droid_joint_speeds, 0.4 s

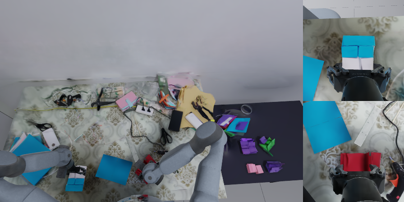R joints 18 71 -100 124 123 -16 58, 258 -15 70, 21 13 -97, 76 -65 8, 87. L joints -56 -35 155 -107 47 -31 14, 241 427 49, -21 1 -98, 5 100 0, 100. Camera 79 -47 1321, 48 -2 -88, -4 -100 0

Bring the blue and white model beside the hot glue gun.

[0.20, -0.09, 0.20, 0.21, 0.26, -0.11, 0.12, 0.19, -0.53, -0.06, 0.30, -0.19, -0.04, -0.17, -0.02, 0.07]
